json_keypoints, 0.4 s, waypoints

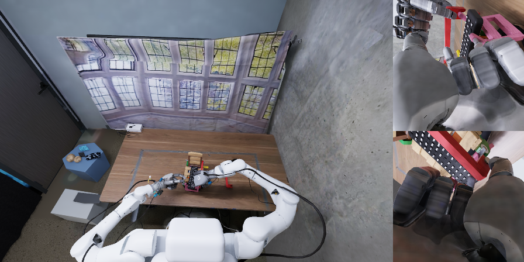R 374 -24 187, 26 -4 -97, -12 -99 1, 33, tips -55 -147 233, -51 -187 232, -23 -147 130, -4 -151 127, 16 -156 123. L 390 85 227, -24 -97 0, 69 -17 -70, 35, tips -70 144 224, -69 188 224, -30 149 127, -9 149 125, 11 154 120. Camera -87 5 1293, 65 0 -76, 2 -100 1
{"right": {"points": [343.3, -18.8, 303.1, 377.3, 2.7, 187.0, 370.8, -50.1, 187.5], "thumb": [-54.6, -146.7, 232.7], "index": [-50.5, -187.4, 232.4], "middle": [-22.7, -147.1, 130.1], "ring": [-4.3, -151.2, 127.4], "little": [15.7, -155.9, 123.4]}, "left": {"points": [418.9, 201.3, 226.8, 409.0, 80.1, 207.5, 371.0, 89.5, 246.3], "thumb": [-69.9, 143.7, 223.7], "index": [-68.9, 187.6, 223.7], "middle": [-30.1, 148.9, 127.2], "ring": [-9.2, 149.2, 124.9], "little": [10.5, 154.3, 120.2]}}

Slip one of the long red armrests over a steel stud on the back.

{"right": {"points": [335.9, -18.4, 329.3, 369.8, 5.1, 213.2, 363.1, -50.5, 213.5], "ring": [-4.2, -151.2, 127.5]}, "left": {"points": [443.9, 204.8, 234.0, 438.6, 82.9, 215.4, 395.1, 92.9, 251.9], "thumb": [-69.9, 144.0, 223.7], "index": [-68.6, 187.0, 223.6]}}
